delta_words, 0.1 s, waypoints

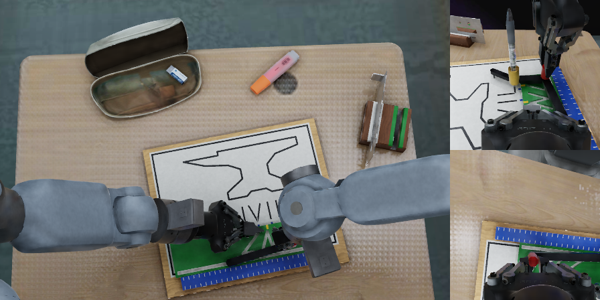R 127 1265 200, 0 100 0, -95 0 -30, 15. L 67 1293 225, 75 65 4, 5 0 -100, 0. Camera 1324, 0 96 29, 100 0 0

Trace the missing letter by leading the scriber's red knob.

R right 4 away 3 tipaway 0 close 11 L left 5 down 5 near 1 tipleft 1
